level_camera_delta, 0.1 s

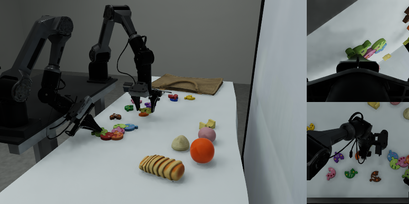R -208 435 898, 79 62 1, 42 -55 72, 0. L -35 412 1054, 1 100 -1, 93 -2 -36, 60. Camera 459, 0 34 94, 100 0 0

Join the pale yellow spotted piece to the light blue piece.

R498504500499501503500 L483496451503561500459
